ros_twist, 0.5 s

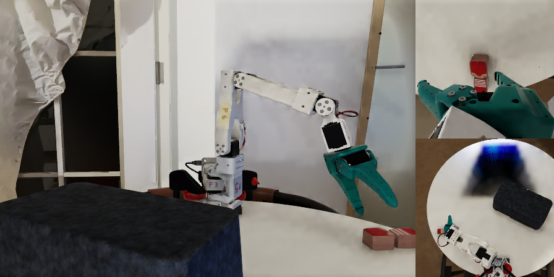R 125 214 50, 17 30 -94, -98 -5 -19, 80. Camera 550 -9 201, -99 -1 -12, -1 100 0

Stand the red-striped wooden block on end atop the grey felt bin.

twist: {linear: {x: 0.000, y: 0.001, z: 0.001}, angular: {x: -0.01, y: 0.00, z: 0.04}}
gripper: {position: 0.070}
